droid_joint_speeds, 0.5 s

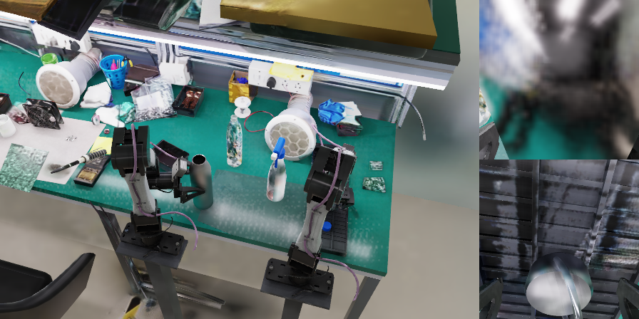R joints -10 101 58 -48 0 -21, 281 -290 42, -2 1 -100, 19 -98 -1, 88. L joints 22 92 24 -35 85 103, 208 141 121, 35 -93 -8, -94 -35 -1, 89. Camera -610 -218 1260, 63 17 -76, 27 -96 0

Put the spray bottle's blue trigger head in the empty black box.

[-0.01, -0.11, 0.14, -0.25, -0.01, -0.01, 0.00, 0.14, -0.16, 0.10, -0.48, -0.24, 0.22, 0.00]
